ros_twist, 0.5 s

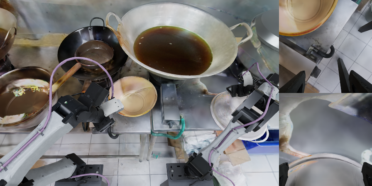R 433 -593 105, 70 15 -70, 22 -97 1, 90. L 184 116 223, 31 -28 -91, -83 -55 -11, 54. Camera -117 4 856, 56 -3 -83, -2 -100 3

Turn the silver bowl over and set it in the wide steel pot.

right_twist: {linear: {x: -0.012, y: -0.070, z: 0.116}, angular: {x: -0.21, y: -0.34, z: -0.06}}
right_gripper: {position: 0.090}
left_twist: {linear: {x: 0.000, y: 0.000, z: 0.000}, angular: {x: 0.00, y: 0.00, z: 0.00}}
left_gripper: {position: 0.054}
